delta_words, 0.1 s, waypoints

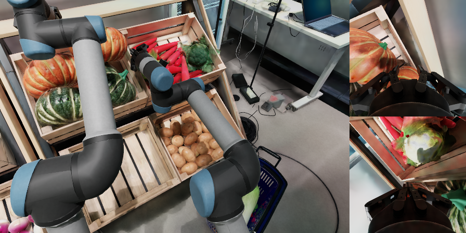R -181 488 853, -49 11 86, -50 78 -39, 1. L -443 380 794, -18 72 67, 10 -67 74, 55. Camera 1459, 0 73 69, 100 0 0

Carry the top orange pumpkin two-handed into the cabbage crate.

R left 11 up 4 away 2 tipaway 0 close 1 L right 8 down 8 away 6 tipaway 0
